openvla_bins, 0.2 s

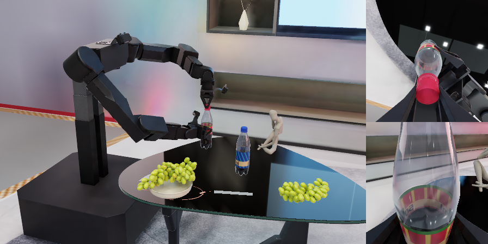R 123 37 2185, 72 -9 69, 69 25 -68, 61. L 124 -86 2146, -1 94 35, -10 34 -93, 28. Camera 893, 0 -94 -34

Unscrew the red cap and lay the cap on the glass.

128 128 128 128 128 128 133 127 117 123 127 128 130 46
